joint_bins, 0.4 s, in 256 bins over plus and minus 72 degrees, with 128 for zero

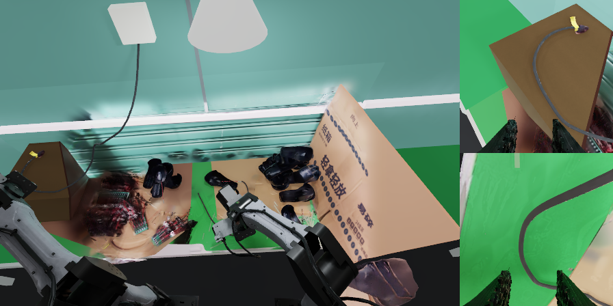R joints 41 101 66 -48 0 -75, 251 -11 48, 10 7 -99, 89 43 12, 34. L joints 57 93 105 -48 1 -2, 250 612 351, 45 67 -59, 84 -54 3, 28. Camera -17 -23 865, 60 6 -80, 3 -100 -5

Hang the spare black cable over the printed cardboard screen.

128 128 128 128 128 128 75 128 128 128 128 128 128 76
